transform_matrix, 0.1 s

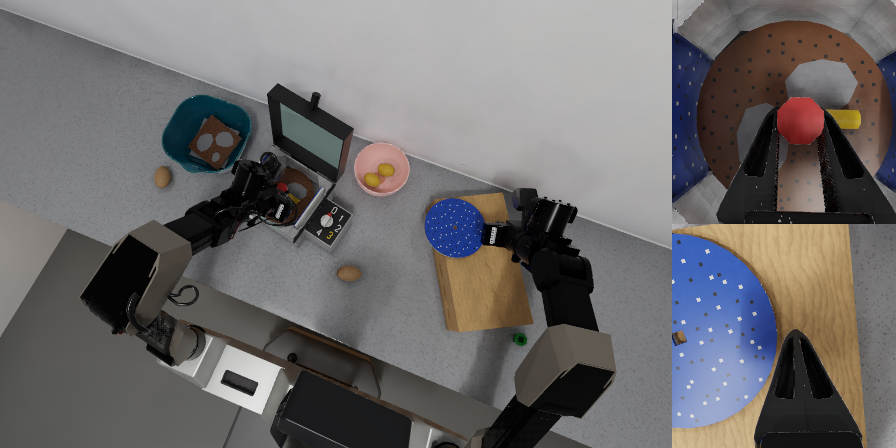R 525 -240 136, 49 17 -86, 34 -94 1, 0. L 409 267 128, 63 -12 -77, -19 -98 0, 24. Camera 204 38 907, 22 9 -97, 38 -92 0
right matrix: 0.803 0.343 0.487 0.525 0.297 -0.939 0.171 -0.240 0.517 0.007 -0.856 0.136; gripper: 0.000
left matrix: 0.754 -0.189 0.629 0.409 -0.144 -0.982 -0.122 0.267 0.641 0.001 -0.768 0.128; gripper: 0.024

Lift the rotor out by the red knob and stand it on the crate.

right matrix: 0.803 0.344 0.487 0.525 0.298 -0.939 0.172 -0.240 0.516 0.007 -0.856 0.136
left matrix: 0.755 -0.188 0.628 0.409 -0.144 -0.982 -0.121 0.267 0.639 0.001 -0.769 0.153; gripper: 0.000
